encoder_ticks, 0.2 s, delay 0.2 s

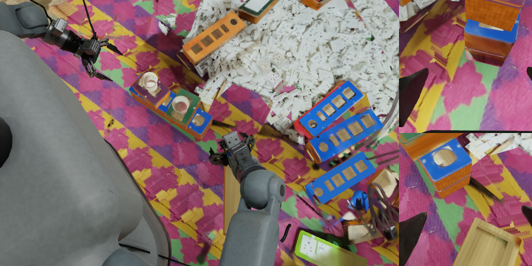R joints -55 51 -13 95 -4 -19 -44, 352 -43 139, 16 61 -77, 99 -14 9, 101. L joints 105 -44 -38 -74 -19 -28 48, 206 385 110, 49 -61 -63, -78 -63 0, 101. Camera 147 -193 1126, 15 21 -97, 82 -58 0
1422,2623,1902,3133,2002,1837,1549,101,3247,1550,1617,1208,1828,1733,2599,101

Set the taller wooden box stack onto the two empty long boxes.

1565,2712,1793,2987,1925,1910,1424,101,3127,1549,1698,1314,1879,1671,2658,101
